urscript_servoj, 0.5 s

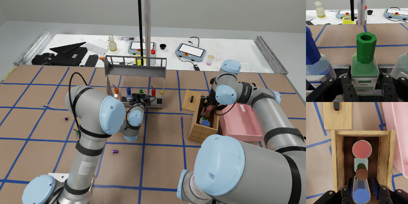R joints 73 -98 116 -110 -89 -2, 438 -370 210, -1 2 -100, -26 -97 -2, 42. L joints -116 -135 -114 38 112 -13, 619 33 80, 88 -2 -47, -2 -100 0, 47. Camera -110 -63 949, 63 1 -78, 4 -100 1
servoj([1.2703, -1.7184, 2.0322, -1.9117, -1.5576, -0.0395]) # right
rq_move(134) # right
servoj([-2.0321, -2.3491, -1.9833, 0.6623, 1.9603, -0.2265]) # left
rq_move(120) # left

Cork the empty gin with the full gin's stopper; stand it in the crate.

servoj([1.2717, -1.7219, 2.0318, -1.9117, -1.5594, -0.0384]) # right
rq_move(136) # right
rq_move(219) # left
